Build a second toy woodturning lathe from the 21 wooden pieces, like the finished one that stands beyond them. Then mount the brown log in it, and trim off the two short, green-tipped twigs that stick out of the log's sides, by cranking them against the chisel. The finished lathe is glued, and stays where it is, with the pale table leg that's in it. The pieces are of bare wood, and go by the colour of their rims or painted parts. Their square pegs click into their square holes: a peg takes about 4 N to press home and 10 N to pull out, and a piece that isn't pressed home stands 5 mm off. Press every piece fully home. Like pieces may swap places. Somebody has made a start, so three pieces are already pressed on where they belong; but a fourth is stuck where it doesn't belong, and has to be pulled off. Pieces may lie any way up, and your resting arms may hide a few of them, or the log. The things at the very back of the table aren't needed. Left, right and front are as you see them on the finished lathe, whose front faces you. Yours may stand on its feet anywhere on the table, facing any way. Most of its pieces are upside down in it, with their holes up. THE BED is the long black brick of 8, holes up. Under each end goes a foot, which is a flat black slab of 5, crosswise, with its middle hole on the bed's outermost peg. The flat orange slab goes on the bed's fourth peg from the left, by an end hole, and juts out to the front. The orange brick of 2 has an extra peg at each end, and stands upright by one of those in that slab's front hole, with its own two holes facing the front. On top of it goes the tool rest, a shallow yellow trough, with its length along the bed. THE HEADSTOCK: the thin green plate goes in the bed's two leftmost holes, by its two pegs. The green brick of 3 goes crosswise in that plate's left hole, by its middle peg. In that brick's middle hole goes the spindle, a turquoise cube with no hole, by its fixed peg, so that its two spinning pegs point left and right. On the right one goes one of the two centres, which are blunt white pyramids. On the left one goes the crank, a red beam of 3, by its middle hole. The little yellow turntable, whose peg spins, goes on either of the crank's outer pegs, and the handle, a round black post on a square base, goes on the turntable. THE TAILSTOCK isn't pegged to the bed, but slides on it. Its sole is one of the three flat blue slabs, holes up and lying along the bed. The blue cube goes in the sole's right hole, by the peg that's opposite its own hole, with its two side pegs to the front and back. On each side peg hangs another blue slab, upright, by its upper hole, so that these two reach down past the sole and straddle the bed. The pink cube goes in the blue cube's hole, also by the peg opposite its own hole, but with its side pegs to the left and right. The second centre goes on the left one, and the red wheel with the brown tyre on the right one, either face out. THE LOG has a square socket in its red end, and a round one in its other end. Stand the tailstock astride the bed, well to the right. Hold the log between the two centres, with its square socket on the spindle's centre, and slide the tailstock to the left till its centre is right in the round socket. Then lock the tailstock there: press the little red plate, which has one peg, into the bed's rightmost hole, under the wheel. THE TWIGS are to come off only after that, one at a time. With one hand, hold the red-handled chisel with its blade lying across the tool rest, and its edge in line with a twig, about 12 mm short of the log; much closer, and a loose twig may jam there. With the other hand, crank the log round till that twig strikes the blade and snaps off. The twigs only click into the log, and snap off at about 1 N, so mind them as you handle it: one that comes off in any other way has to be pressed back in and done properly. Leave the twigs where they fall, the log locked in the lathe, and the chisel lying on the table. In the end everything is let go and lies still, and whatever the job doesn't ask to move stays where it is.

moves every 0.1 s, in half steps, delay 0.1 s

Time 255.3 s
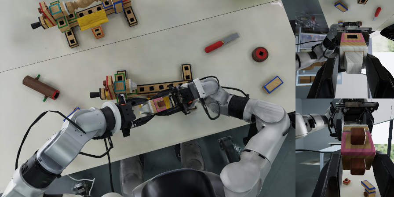C580 R505653274415460467464498593031e578654268 L504650274575560528466499594031e442625227

R500504502 L494500501
R501504502 L494502501
R501504502 L496502501
R501504502 L496500501
R501504502 L496500501
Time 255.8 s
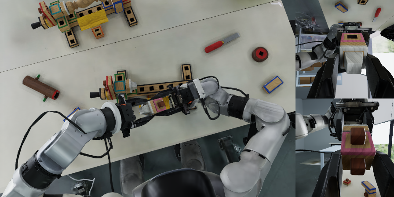C580 R505653274415460466464498593031e578654268 L504650274574561528466499594031e442625227

R501504502 L496500501
R501504502 L496500501
R500502502 L498502501
R500500500 L502502500
R500500500500500500514
R500500500500500500513
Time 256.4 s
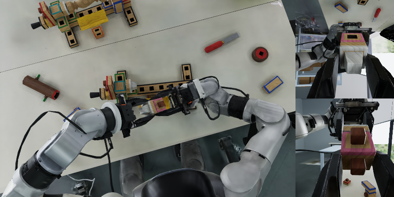C580 R505653274415460466464498593032e578654268 L504650274574561529465499594031e442625227

R500502500500500500510
hold
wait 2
R494506499
R490508498
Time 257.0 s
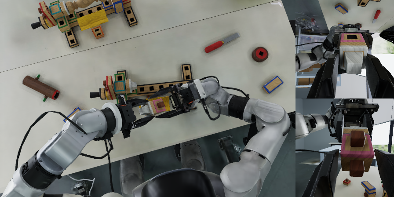C580 R505653274415459466464497593043e578654268 L504651273573562528465499594031e442625227

R490508498
R495508497
R499506498
R500504498
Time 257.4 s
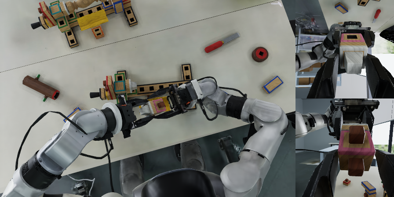C580 R503653274415459466464497593043e577655269 L504650273574562528465499594031e442625227

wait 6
R498502500498500500500
R499504498497502497500
R499504496497502497460
R499502496498500500460
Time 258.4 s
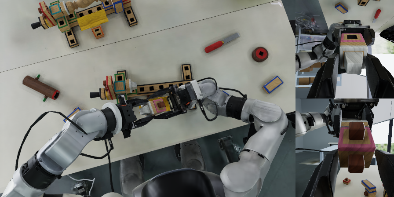C580 R503654273414460468465499594031e577655269 L504650274573562528465499594031e442625227

R500500498498498500471
R500500500500498500470
R500500500498500500470
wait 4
L500500502500502500520
L500500502500502500520
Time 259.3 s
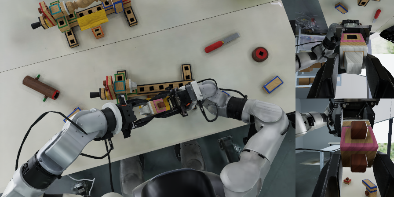C580 R503655273414460468465500594031e578655268 L504650273574562528465499594033e442625227

L498500501500500500516
L496502501
L498502501
hold
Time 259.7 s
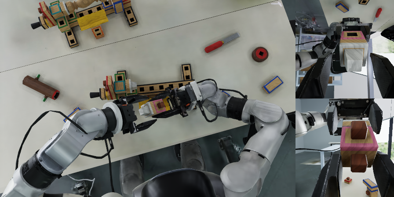C580 R503655273414461467465500594031e578655268 L504650273574561528466499594049e442625227

L498502501
L488494497
L479486493500498500500
L460478497
L451472500502498500500
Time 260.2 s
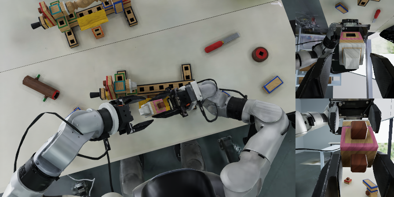C580 R503655273414460467465500594031e578655268 L500648273574561528465500594049e442625225

L438484518501496502500
L431498529499494504500
L426514534499492504500
L423520531499490504500
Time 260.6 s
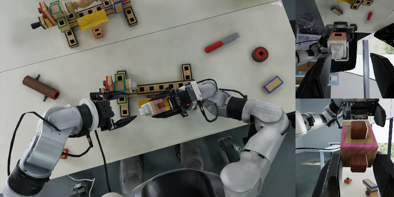C580 R503655273414460468465500594031e578655268 L489647277572562530461500592049e441625222

L427522528499490504500
L431526522501490504500
L430532518499490504500
L432532517499490504500
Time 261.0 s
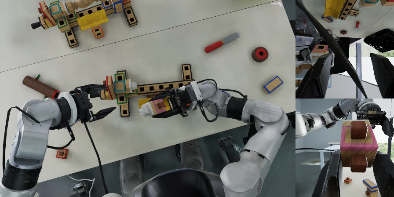C580 R503655273414460468465500594031e578655268 L477652280569564534456501590049e440627221

L433536513501490504500
L432540508501490504500
L434544503500490502500
L436554499496488501500
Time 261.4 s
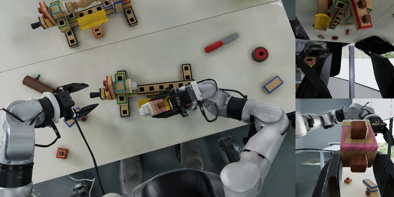C580 R503655273414460468465500594031e578655268 L465658283565566539449499586049e440628219

L437556495497488503500
L442554494497488503500
L445556489499488504500
L448558485500488502500
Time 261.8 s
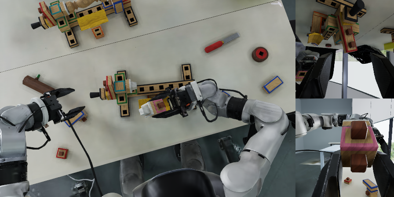C580 R503655273414460468465500594031e578655268 L452670281560569542442501581049e440629218

L450554484501490502500
L455554481501490502500
L462552479501488502500
L470548478504490501500
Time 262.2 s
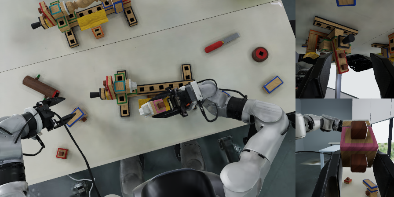C580 R503655273414460468465500594031e578655268 L444681277555571544437501577049e439632217

L479532485504492501500
L489526487504494499500
L495524486502496499500
L497526485
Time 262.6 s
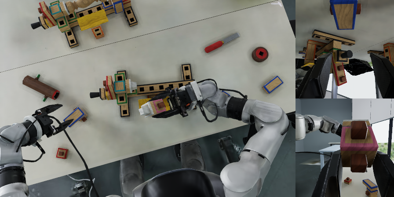C580 R503655273414460468465500594031e578655268 L441687274552572546434500575049e439633216

L498520489502496499500
L498516491
L499512494
L501512494e501494506
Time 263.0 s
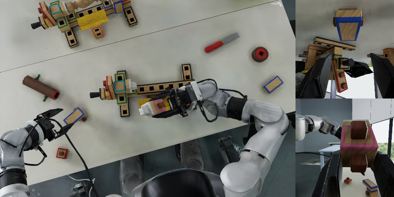C580 R503655273414460468465500594031e578655268 L440692271552572546433500575049e439634216

L499512494502496499500e501494506
L499518487
L498520483497494497500
L503508495
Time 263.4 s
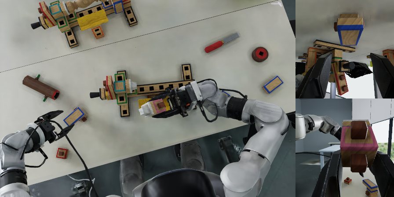C580 R503655273414460468465500594031e578655268 L440694270550572547432499574049e439633217

L504502499
hold
hold
hold
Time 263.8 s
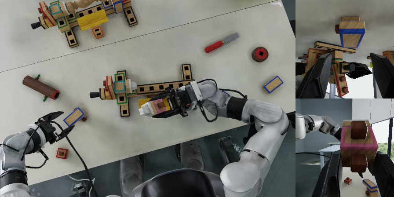C580 R503655273414460468465500594031e578655268 L440694270551572548432499573049e439634217

hold
hold
hold
hold
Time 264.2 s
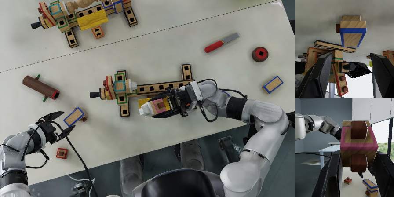C580 R503655273414460468465500594031e578655268 L440694270551571548432500573049e439634217

L503508503
L508518508
L514522512
L513522513
L511518513
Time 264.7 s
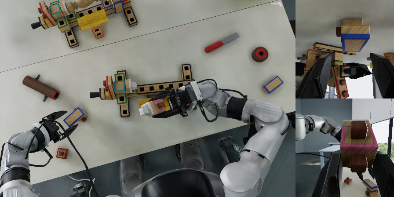C580 R503655273414460468465500594031e578655268 L442697271551571548432500573049e438635219

L511518513
L506510510
L506510508
L504508509
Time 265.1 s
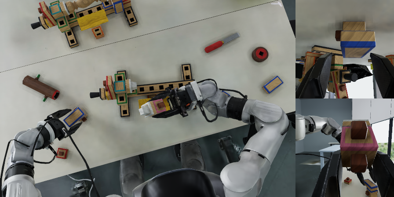C580 R503655273414460468465500594031e578655268 L444700273551571548432500573049e439636221

L508510508
L506510510
L506510510
L506510508
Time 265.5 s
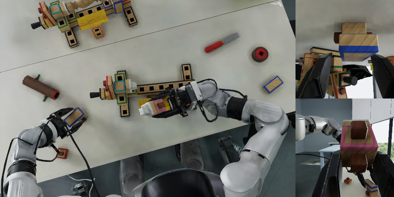C580 R503655273414460468465500594031e578655268 L446702274551571548432500573049e439637223

L502506507
L501504504500500500460
L500500502500500500460
L500498502502500500465
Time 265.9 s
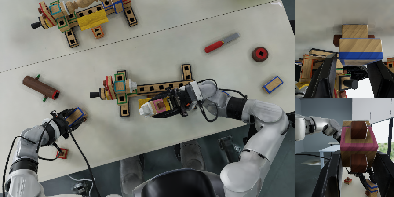C580 R503655273414460468465500594031e578655268 L446703275551571548431500573031e439637224

L500500502502500500470
L500500502500500500470
L500500500500500500470
hold
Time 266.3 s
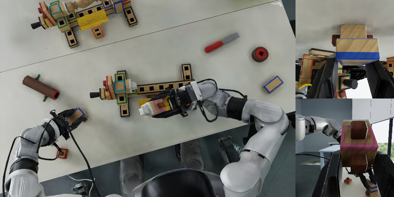C580 R503655273414460468465500594031e578655268 L446703275551571548431500573031e439637223

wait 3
R500494490 L500492500
R503490478500500498490 L499484498
R498494465502502490490 L503456503
R492504457506500483490 L509438504498504500490
R489506458506500483490 L511440505496506499490
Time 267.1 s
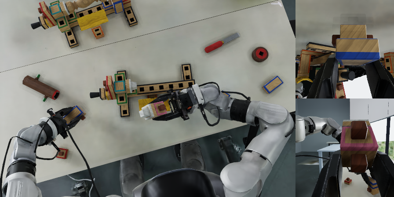C580 R503653270412464470468501595031e580653267 L446695277551570550430498572031e439634221

R485520476506498483490 L520444511494508499490
R479530493507500481490 L524440520496510499490
R476538505507502479490 L527434525498510500490
R475544519507502479490 L530436528496510501490
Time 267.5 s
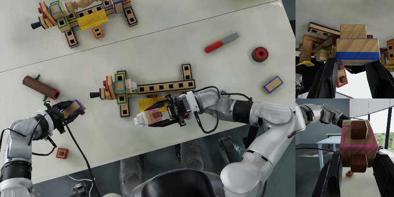C580 R500656268408474470469501595031e580651268 L449684280554570547434500575031e440630220

R475548529507502481490 L534436531496512501490
R478542532506502483490 L530446528498512501490
R481536535504502484490 L532444528500512502490
R482532539503502486490 L535438533500512502490
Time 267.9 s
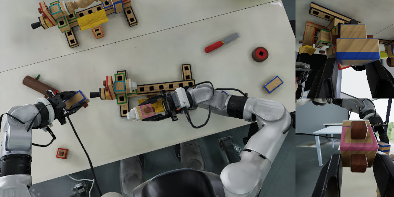C580 R497663272406483470469500595031e577652270 L454675284556571542438502579031e441627222

R481532543503504486490 L541432536500512502490e524460539
R489520530502504492490 L527454525500506500490e518468527
R491514531501502494490 L524460518498506501490
R492512533503502495490 L530460520496508501490
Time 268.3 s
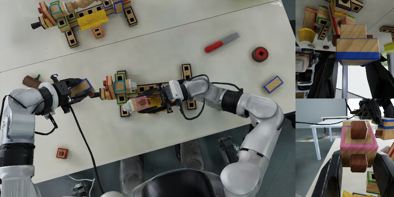C580 R494668278405490471471501596031e573653272 L460665289558572538444502583031e444621228

R488514540503502495490 L542438529498512501490
R491508539 L548432530500512502490
R493502537503502497490 L551430529499512504490
R496498534 L554432525499514504490
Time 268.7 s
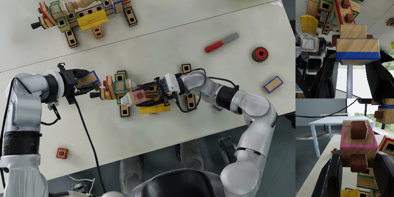C580 R492671283405492471471501596031e570654273 L467656294559575531450503587031e448617233

R496496524 L535452517501508502490
R501484515 L536452513501508504490e537472517
R506470510 L547446511501510506490e547468519
R509462506 L556440514500512508490
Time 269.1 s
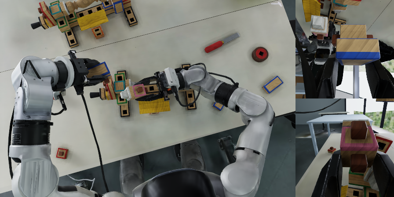C580 R493669287404494472472501596031e569653274 L477646297558577525458502591031e455612239

R503472503 L531460507499506504490
R500484500 L537464501500506508490
R498492501 L552460496499508512490
R499492504 L569454494498512516490
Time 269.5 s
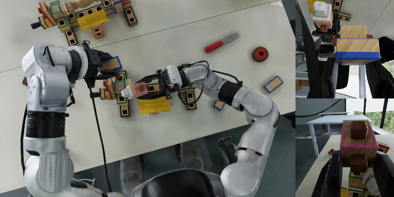C580 R493667286404494471471501596031e570651274 L486640297556581520464502593031e463608242

R499492504 L568476483498510516490
R499492504 L561494476498508516490
R499496504 L555510470496506516490
L542512479497504514490
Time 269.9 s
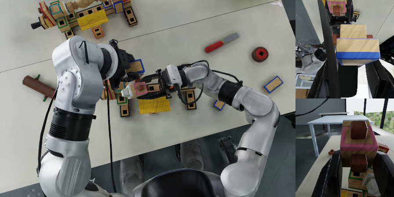C580 R493666287404493471471501596031e570651274 L498638293549586514470502595031e470604242

L522518485500502510490
L508524492501500506490
L502526492
L501520496
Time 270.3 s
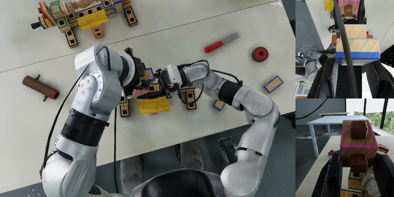C580 R493666287404493471471501596031e570651274 L501642291545588512471502596031e472603241

L500516498503500503490
L500514498
L500514498
L500512498501500502490
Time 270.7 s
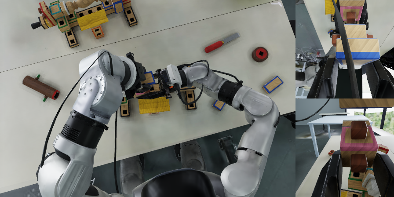C580 R493666287404493471471501596031e570651274 L501646289544589512471501596031e470603240

L500512500
L500508502
hold
L499498504
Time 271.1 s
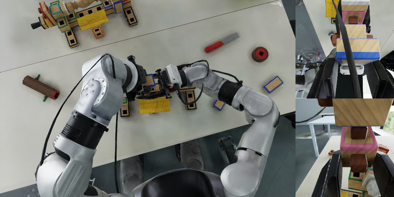C580 R493666287404493471471501596031e570651274 L501648289544589512471501596031e470603240

L497496503
L497496503
L497496503
L499496504
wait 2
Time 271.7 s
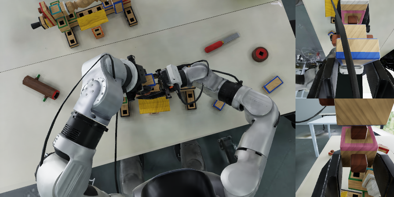C580 R493666287404493471471501596031e570651274 L501647289544589513471501596031e470603240

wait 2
R502498500
R502494500500500498490
R503494503
R503494505
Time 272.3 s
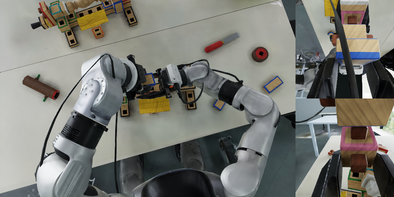C580 R493665287404494471471500596031e570651274 L501647289544589513471501596031e470603240

R502496500
R504494501
R504494501
R502494500
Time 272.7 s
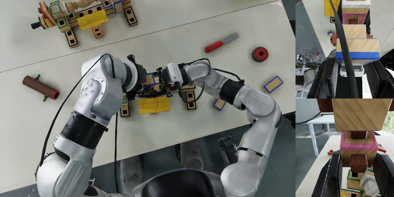C580 R494664288404494472472500596031e570650274 L501647289544589513471500596031e470603240

R502494500
R502494499
R502496500
R502496500
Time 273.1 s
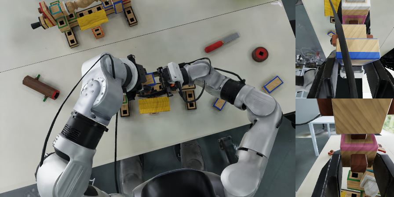C580 R494664287404495471471501596031e571649274 L501647290544589513471500596031e470603240

hold
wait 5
R500498500502500499490
hold
hold
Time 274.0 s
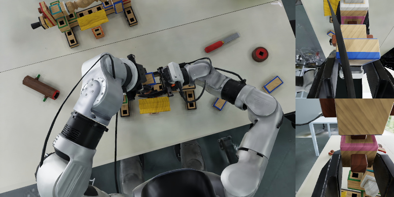C580 R494663288404495471471500596031e571649274 L501647290544589514471500596031e470603240

R499506498500500498490
R499506498
R500506498502498499490
R501506496
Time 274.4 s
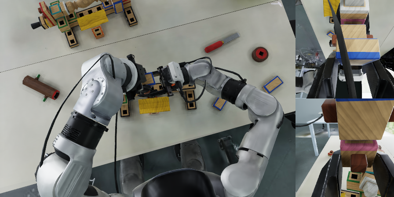C580 R494663288404495471471499596031e571648274 L501647290544589514470500596031e470603240

R501504496
R499502496
hold
hold
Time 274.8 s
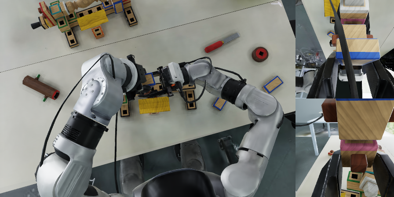C580 R494663287404495471471499596031e571648274 L501647290544589513471500596031e470603240

R500498500
R502494500
R501490502500500502490
R501486502
R501484502
R501480502
R501478504501502504490
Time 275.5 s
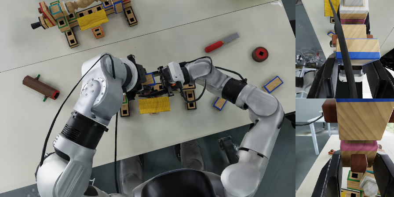C580 R494663287405496471471499596031e571648274 L501647290544589513471500596031e470603240

R501474504501502506490
R501474504502502507490
R499476504502502507490
R499478504502502507490
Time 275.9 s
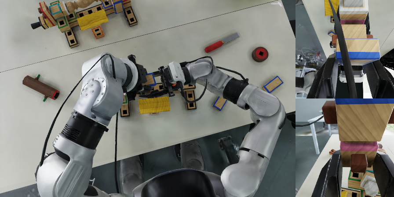C580 R495662287404497471471500596031e572647273 L501647289544589513472500596031e470603240

R499478504502500507490
R499478504502500507490
R499478506502502507490
R499480506501502506490
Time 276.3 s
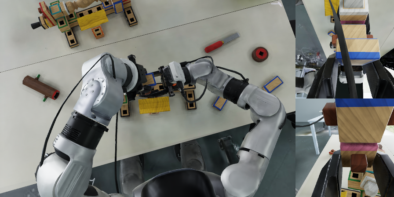C580 R495662287404496471471499596031e572647273 L501647289544589513471500596031e470603240

R499484504
R500490500 L499504498
R498492500 L499504498
R500492502 L500506498
R500494502 L500506498
R500494502 L500506498
R500494502501500504490 L500506498
R498494501502500507490 L499506498
R498494501502500507490 L499506496
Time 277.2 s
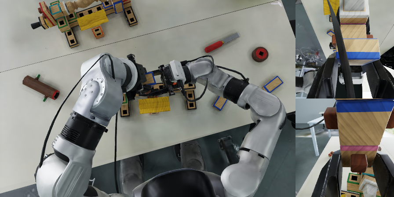C580 R495660288405494471471499596031e572647274 L501646290544588514471499596031e470603240

L499508496
R499504498 L499510496
R499512498500500500490 L501510496
R499516498 L500510498
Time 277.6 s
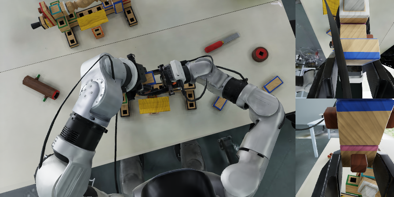C580 R494660288405492471471498596031e571648274 L501646290544588515471498596031e470603239

R497520497499500496490 L499510498
R499520498 L499508498
R499518496 L500508498
R499518496 L501508496
